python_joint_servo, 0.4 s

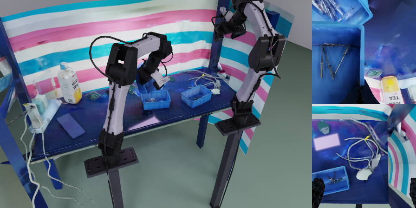R joints -13 76 99 -83 -7 -11, 277 -350 311, 51 2 -86, 0 -100 -2, 94. L joints -52 112 103 -84 -25 90, 281 76 152, 31 30 -90, -62 78 5, 2. Camera -679 386 842, 72 -29 -63, -37 -93 1
right.servo_j([-0.228, 1.329, 1.727, -1.452, -0.124, -0.199])
right.gripper.move(0.094)
left.servo_j([-0.902, 1.951, 1.793, -1.460, -0.439, 1.563])
left.gripper.move(0.002)

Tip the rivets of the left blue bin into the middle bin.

left.servo_j([-0.912, 1.982, 1.810, -1.414, -0.518, 1.553])
left.gripper.move(0.000)
